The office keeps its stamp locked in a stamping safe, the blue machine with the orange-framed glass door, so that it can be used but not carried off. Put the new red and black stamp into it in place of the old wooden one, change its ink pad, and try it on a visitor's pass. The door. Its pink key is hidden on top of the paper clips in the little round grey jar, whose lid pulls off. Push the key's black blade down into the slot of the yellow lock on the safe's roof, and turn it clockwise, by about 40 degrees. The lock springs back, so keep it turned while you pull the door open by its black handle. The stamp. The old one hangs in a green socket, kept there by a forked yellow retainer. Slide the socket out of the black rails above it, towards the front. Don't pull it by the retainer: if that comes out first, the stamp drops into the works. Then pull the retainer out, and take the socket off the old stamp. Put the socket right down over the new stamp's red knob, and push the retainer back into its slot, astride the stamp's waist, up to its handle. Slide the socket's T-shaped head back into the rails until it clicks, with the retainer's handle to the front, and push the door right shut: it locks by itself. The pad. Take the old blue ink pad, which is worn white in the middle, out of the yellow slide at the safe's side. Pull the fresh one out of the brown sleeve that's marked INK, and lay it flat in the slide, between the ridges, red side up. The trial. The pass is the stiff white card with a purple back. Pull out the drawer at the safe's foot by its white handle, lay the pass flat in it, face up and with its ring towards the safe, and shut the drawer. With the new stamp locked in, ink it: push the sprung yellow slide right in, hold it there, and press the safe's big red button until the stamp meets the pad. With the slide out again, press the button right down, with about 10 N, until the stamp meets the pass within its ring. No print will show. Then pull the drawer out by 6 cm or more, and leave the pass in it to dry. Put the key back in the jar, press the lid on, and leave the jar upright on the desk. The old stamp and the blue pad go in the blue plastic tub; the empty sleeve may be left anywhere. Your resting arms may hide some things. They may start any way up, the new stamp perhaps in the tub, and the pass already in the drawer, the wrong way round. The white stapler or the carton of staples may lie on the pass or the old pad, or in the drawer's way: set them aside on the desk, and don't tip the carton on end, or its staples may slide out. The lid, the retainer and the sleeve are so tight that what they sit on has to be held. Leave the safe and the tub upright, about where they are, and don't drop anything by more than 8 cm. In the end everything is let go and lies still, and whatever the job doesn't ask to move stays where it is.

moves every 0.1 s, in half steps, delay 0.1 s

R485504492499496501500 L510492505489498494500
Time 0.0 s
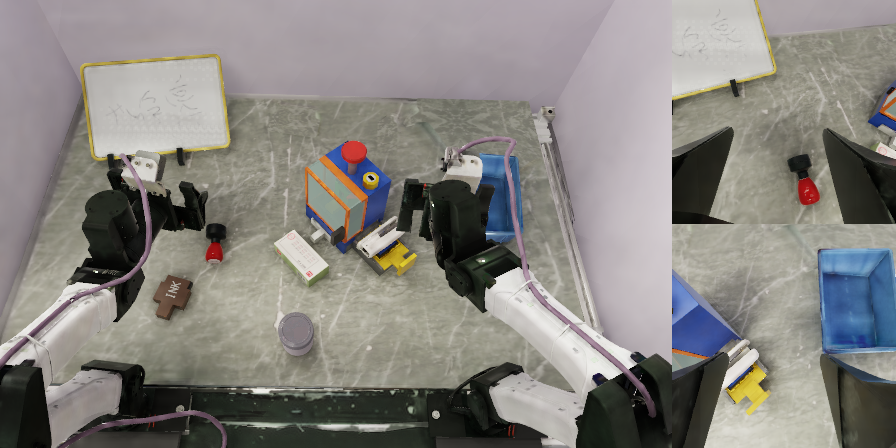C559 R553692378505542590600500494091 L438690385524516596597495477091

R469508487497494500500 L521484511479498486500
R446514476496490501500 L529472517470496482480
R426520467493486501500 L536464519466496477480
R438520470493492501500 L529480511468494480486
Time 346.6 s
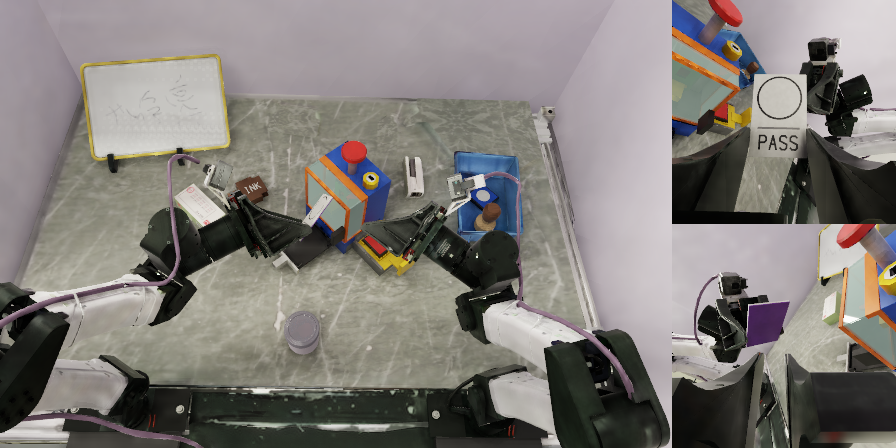C559 R521677360420486558527577557010 L494678360586491550528426439056

R547582533508528447500 L470616533513482559490
R547584533507526445500 L470616533513484561490
R549584533507524442500 L472620531511488563490
R548576532508520441500 L472622531510490564490
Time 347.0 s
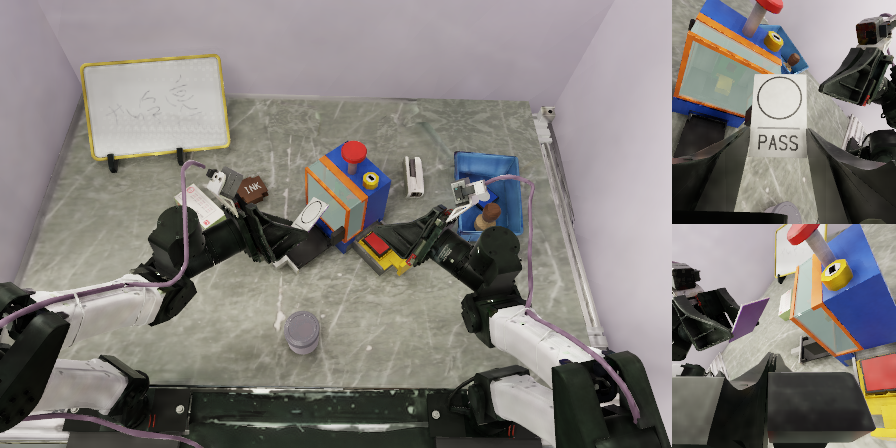C559 R527687364426500567551565556000 L491689364582505557549443434056

R548566532511516441500 L475614531510494564490
R548558535511514441500 L477602532511498563490
R547550536514510441500 L486588532513502561490
R547552536511506441500 L492578529514504560490
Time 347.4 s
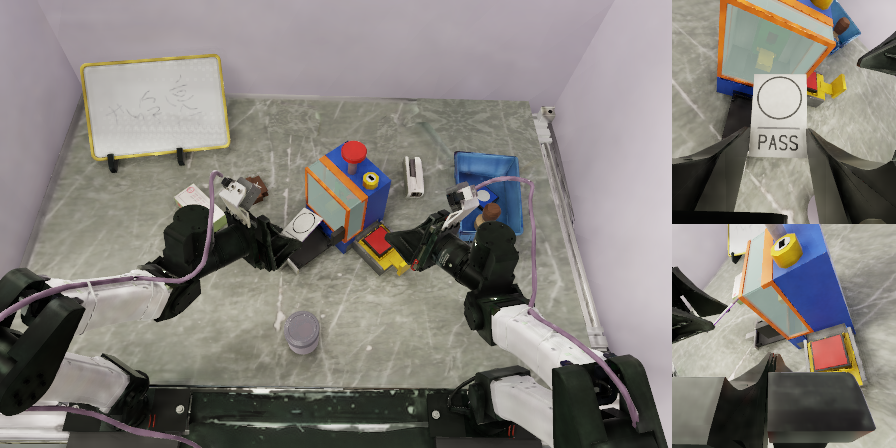C559 R533698368432516572569547555000 L488703368576523561565464433056

R542550532508504447500 L502574523513510559490
R537542526505502452500 L509572516511516560490
R526524517504500466500 L512570513508514550490
R518508514502500479500 L509566510504512540490
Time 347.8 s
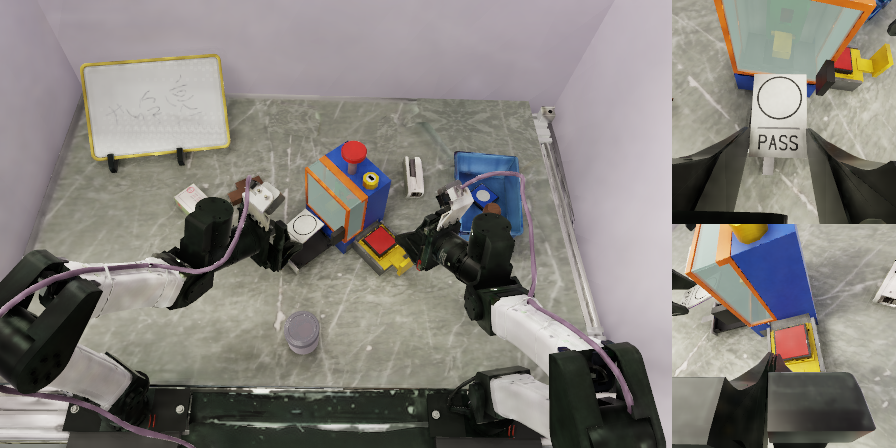C559 R538706371439530573579526555000 L489711373571537560567490427056

R512500510502502487500 L505562506500508530490
R508496509502502493500 L504552504499506523490
R505492509 L506538503499506517490
R502492509 L508530503497504511490
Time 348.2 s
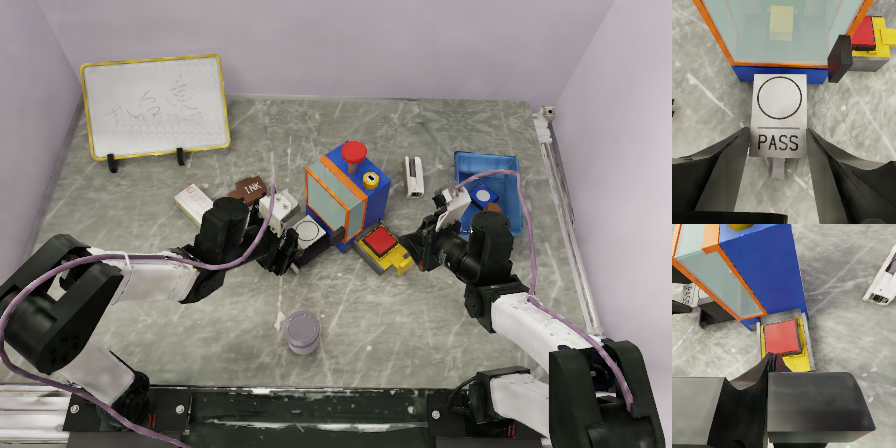C559 R539707371440532573580522556000 L489717373568543559566498425056

R502492509 L510528505497502508490
R503494506 L511530506497502506490
L511530506
L511522506
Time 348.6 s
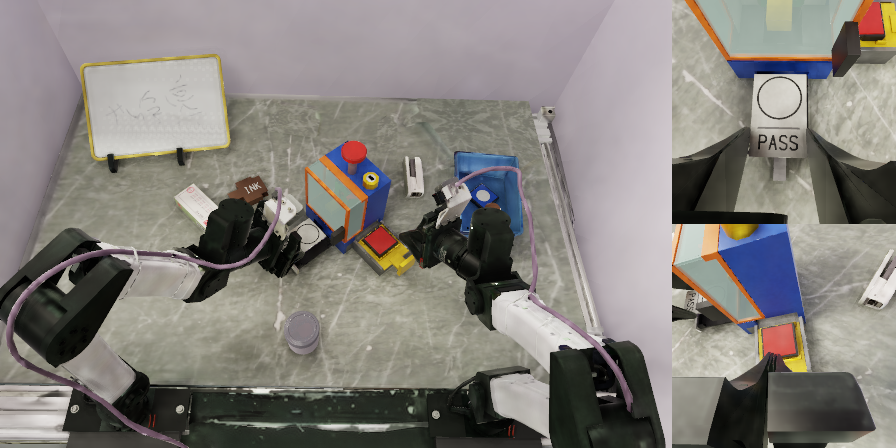C559 R539706372441532574580521556000 L489720373567546558565500424055

L511512506
L510506505
L510504505
L508506503
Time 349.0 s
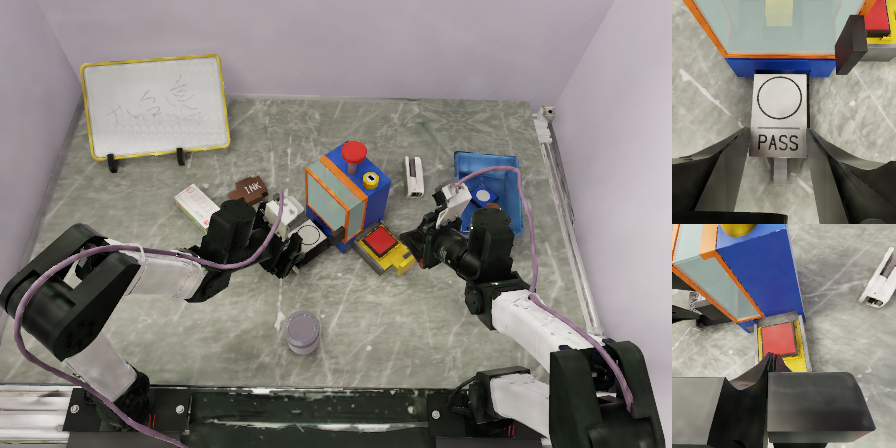C559 R540706372441533574581521555000 L490722374567546558565501424055

L507506502
L506504500
hold
hold
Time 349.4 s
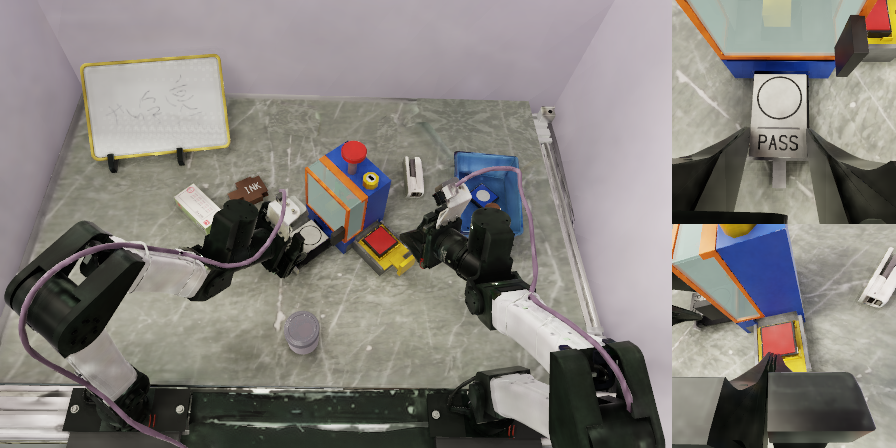C559 R540706372441533574581521555000 L490723374567546558565500424055

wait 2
L501504501
L503510503503498497490
L504514504
L504514504504498496490
L501516501
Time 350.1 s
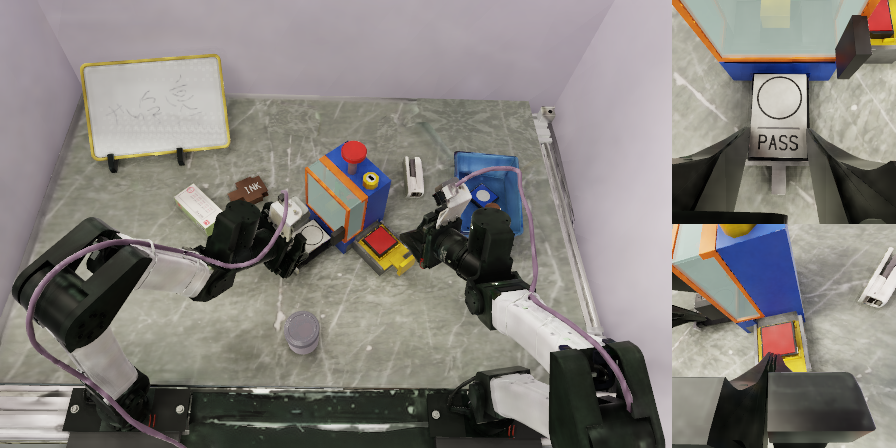C559 R540706372441533574581521555000 L491724375568545558565501424055

L499516499
L497514494
L495512491
L493510490
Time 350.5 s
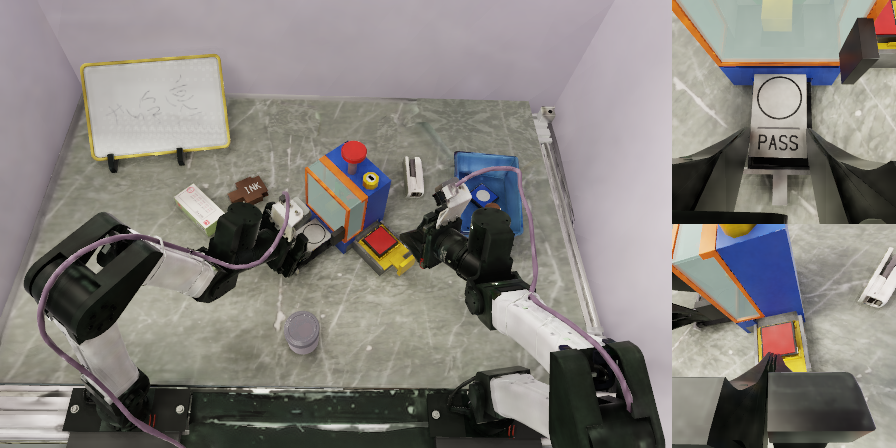C559 R540706372441533574581521555000 L492725376568543559565502424055

L493510490
L492510488
L493510490
L493510490
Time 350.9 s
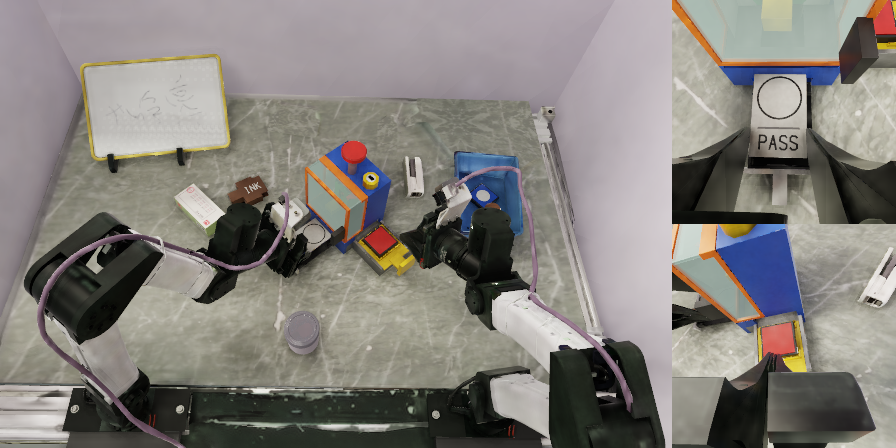C559 R540706372441533574581521555000 L492725376568543559565502424055

L496508493
L497504497
L499502499
hold
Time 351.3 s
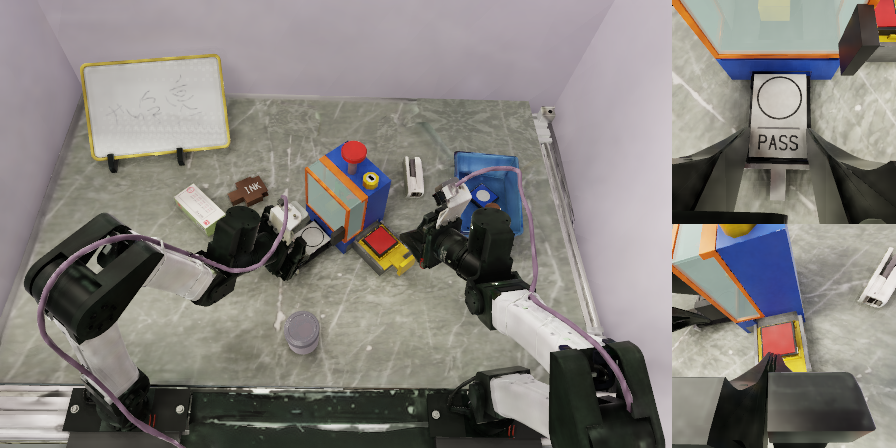C559 R540706372441533574581521555000 L492726375568543559565501424055

hold
L499506499
L499510499
L499514499
L499516499
L499512499
L499506501
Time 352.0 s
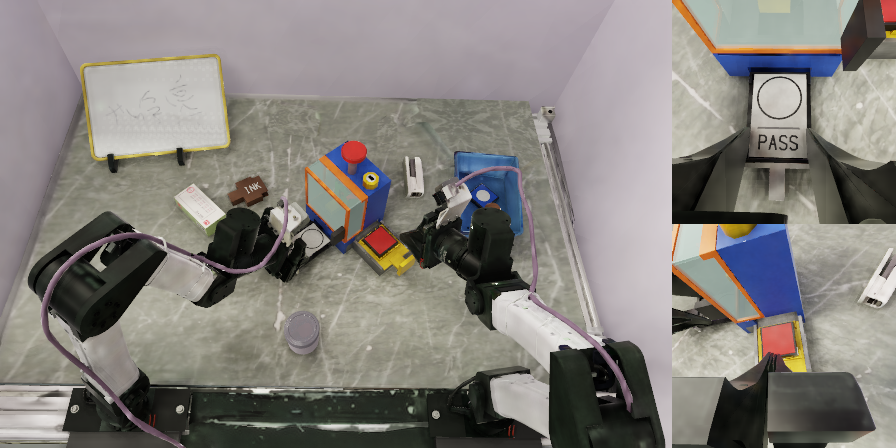C559 R540706372441533574581521555000 L491727375568544559565501424055

hold
hold
hold
hold
hold
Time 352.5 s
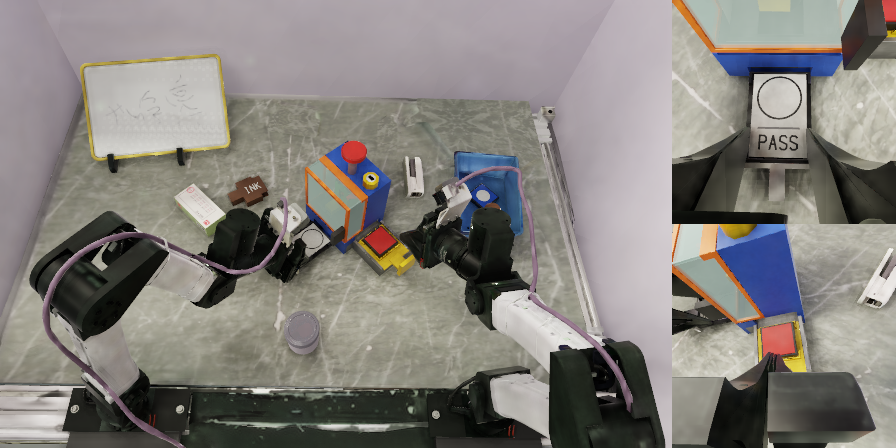C559 R540706372441532574581521555000 L491728375568544559565501424055

hold
hold
L497502500501500501514
L497502500501500501514
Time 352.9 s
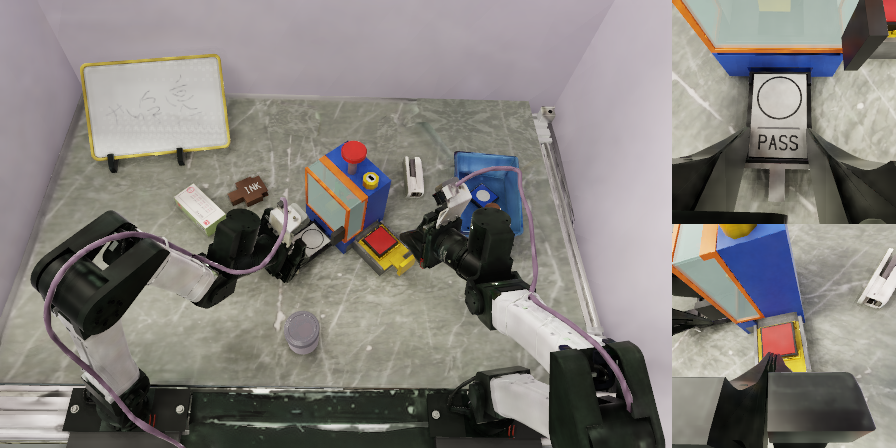C559 R540706372441532574581521555000 L491728375568543559565501424056

L499502499500500500513
hold
hold
hold
